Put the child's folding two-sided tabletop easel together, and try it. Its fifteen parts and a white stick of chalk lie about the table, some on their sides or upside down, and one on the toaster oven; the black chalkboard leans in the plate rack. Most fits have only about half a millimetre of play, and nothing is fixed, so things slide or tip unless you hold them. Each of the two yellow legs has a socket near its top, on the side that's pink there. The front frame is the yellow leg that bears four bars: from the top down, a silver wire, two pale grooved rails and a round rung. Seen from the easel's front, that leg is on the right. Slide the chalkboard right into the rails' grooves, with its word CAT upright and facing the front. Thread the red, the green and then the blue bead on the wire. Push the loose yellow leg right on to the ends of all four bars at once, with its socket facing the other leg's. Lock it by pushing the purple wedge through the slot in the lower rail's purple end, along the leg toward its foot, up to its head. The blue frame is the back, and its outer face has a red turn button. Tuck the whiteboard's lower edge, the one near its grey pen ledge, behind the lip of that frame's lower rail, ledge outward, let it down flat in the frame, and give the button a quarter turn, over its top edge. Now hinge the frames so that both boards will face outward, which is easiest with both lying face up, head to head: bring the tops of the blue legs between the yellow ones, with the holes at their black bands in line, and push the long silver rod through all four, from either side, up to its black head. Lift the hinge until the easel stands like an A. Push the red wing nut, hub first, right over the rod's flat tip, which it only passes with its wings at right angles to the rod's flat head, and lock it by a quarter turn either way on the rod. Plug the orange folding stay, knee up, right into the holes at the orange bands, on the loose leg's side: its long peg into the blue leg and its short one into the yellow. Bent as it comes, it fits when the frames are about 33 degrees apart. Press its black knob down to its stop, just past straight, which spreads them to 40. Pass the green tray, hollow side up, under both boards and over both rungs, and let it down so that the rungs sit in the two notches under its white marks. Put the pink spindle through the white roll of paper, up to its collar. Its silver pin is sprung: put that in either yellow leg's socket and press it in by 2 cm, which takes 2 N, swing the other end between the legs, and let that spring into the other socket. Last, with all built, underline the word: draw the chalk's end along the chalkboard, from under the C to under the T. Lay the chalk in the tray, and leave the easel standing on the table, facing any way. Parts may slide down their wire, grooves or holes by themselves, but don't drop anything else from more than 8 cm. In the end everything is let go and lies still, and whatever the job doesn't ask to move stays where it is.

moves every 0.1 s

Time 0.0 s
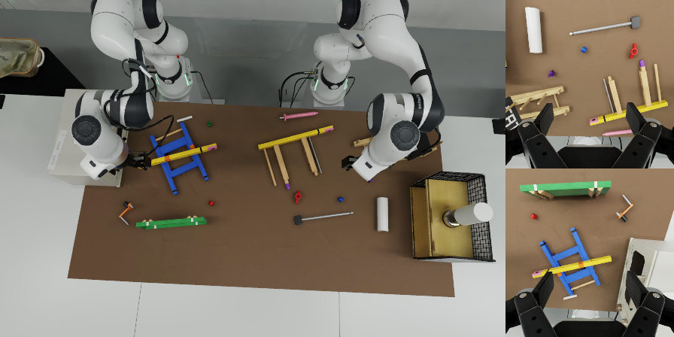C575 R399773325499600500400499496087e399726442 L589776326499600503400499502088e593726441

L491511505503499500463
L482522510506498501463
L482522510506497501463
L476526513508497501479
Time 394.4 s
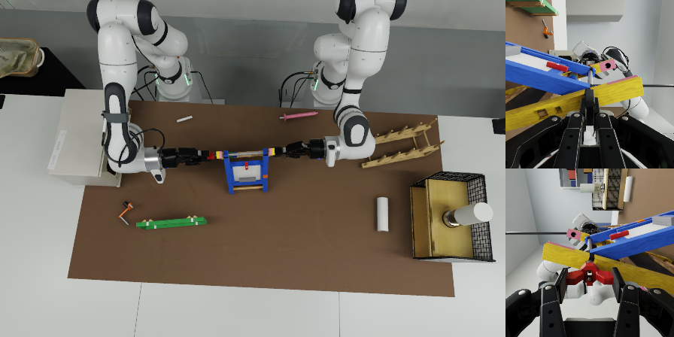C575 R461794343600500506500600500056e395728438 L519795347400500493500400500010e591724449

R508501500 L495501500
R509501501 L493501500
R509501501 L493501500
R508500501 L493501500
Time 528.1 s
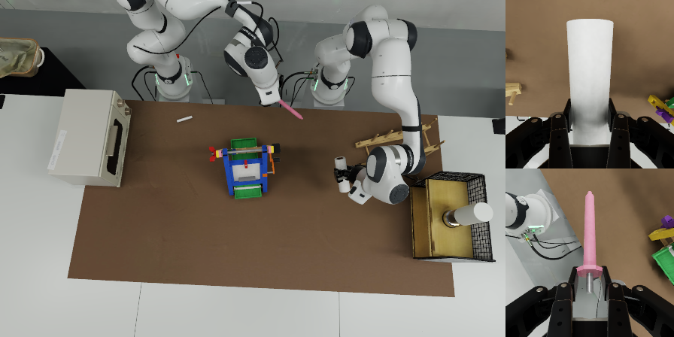C575 R521805407524596513448524418032e410722468 L586829342471584545407487466042e601734423

R499480489504512511490 L462497530506492506490
R498477489504514512490 L457496533507491506490
R500482489503511510490 L466497527505493505490
R500481489503512510490 L465497529506492505490
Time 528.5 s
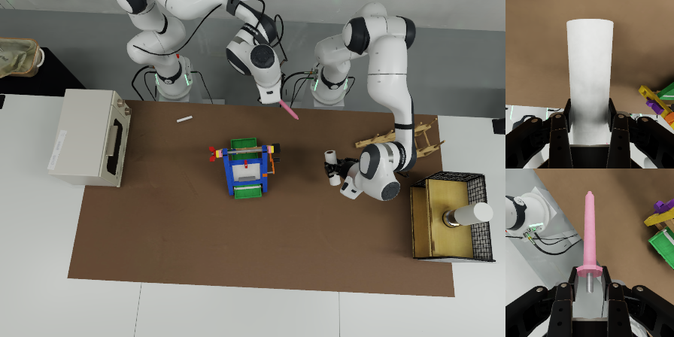C575 R519798406517597517438524425032e412722465 L576829349465579550410486459042e599733426

R499480489503513511490 L463496530507491505490
R498477489504514513490 L458496534508491505490
R500482489502511510490 L467497527505493504490
R500481488502512511490 L466497528506492504490
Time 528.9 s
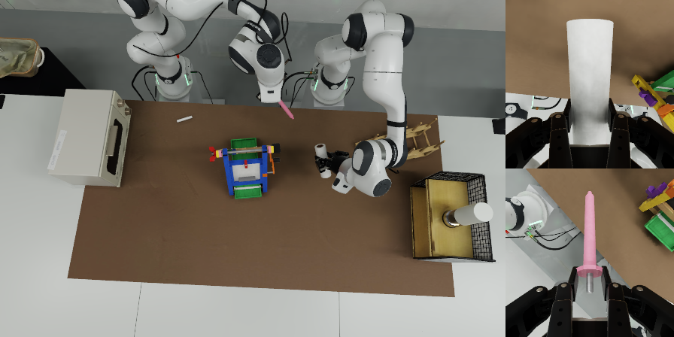C575 R517792406510597521430522432032e414723462 L566829356459574554413487453042e598731428

R499480488503513512490 L464497530506491505490
R498476487504514513490 L459497533508490506490
R500481487502511510490 L468498527506492505490
R501482486502511510490 L467499528506492504490
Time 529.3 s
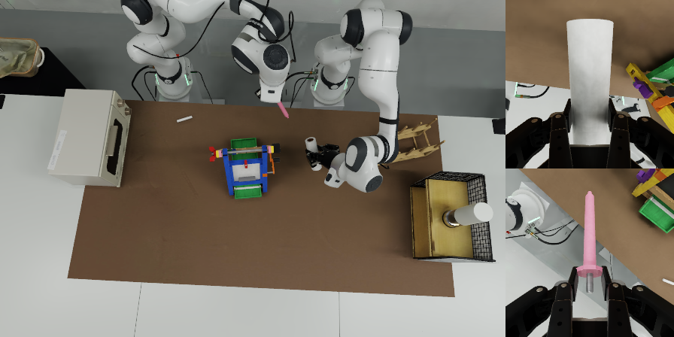C575 R516786406504597525423519439032e417724458 L558829363454568557416487447042e596730430

R499483487502512511490 L464500529507491505490
R499480488503513512490 L459500532508489505490
R501485488501511509490 L468501526506491504490
R503491488500508507490 L468505525507490504490
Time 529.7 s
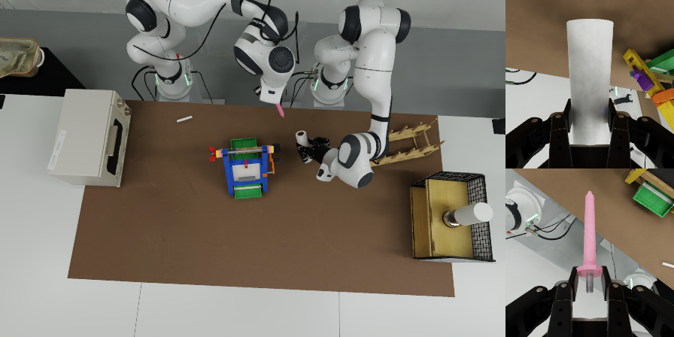C575 R514780405498595530417515447032e421726453 L547829371447560560420490440042e595729432

R503497489498506505490 L466508525508489504490
R503500490498505504490 L464511525508488505490
R502501492497504504490 L470512520506489503490
R502500492497504504490 L475513517506489503490
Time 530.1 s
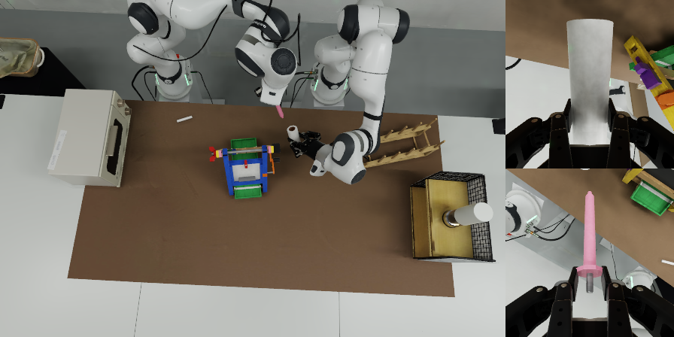C575 R514779404497595530415514448032e422727451 L539831377441552562425492435042e594729432

R502500494498503503490 L478513514505489503490
R502500496499502502490 L480513512505489503490
R502501498 L483512509504491502490
L486506506502493501490
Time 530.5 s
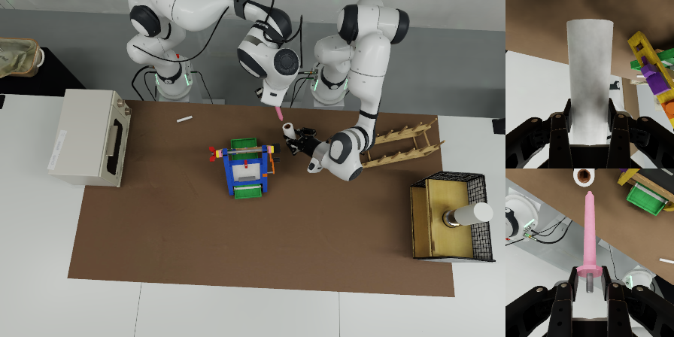C575 R515779402495596529414511451032e423728449 L535833382436545562429495430042e594729432

L488501503500494500490
L490497502499495500490
L490495502499495500490
L491493503498495500490
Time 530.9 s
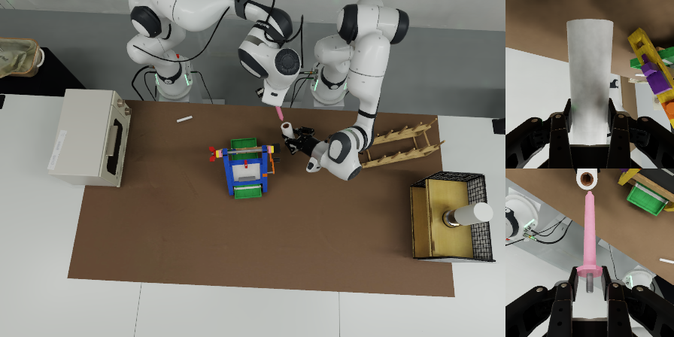C575 R515780402495596529414510451032e424728449 L533833382435544562430495429042e593729432

L491491504498495500490
L493493505499496499490
L494495505499496499490
L495497505499496500490
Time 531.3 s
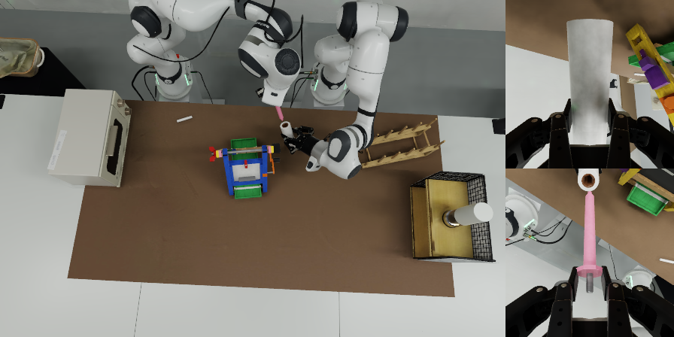C575 R515780402495596529414510450032e424728449 L532831382435545561430495428042e593729434

L495498505499496500490
L495499504499496500490
L495499504499496501490
L496499503499497500490
